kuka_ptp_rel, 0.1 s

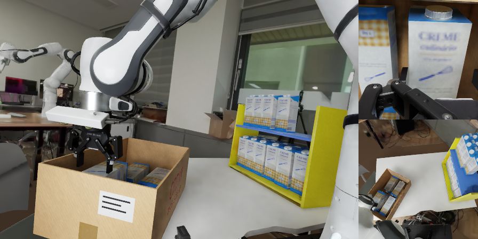R joints 33 27 17 -121 -23 147 93, 381 442 154, 8 -4 -100, 45 89 0, 87. Camera -176 382 359, 96 -29 -7, -28 -95 12

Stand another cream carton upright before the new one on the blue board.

PTP_REL {A1 -0.01, A2 0.01, A3 -0.01, A4 0.01, A5 0.03, A6 -0.02, A7 -0.05}
GRIP(87.4)
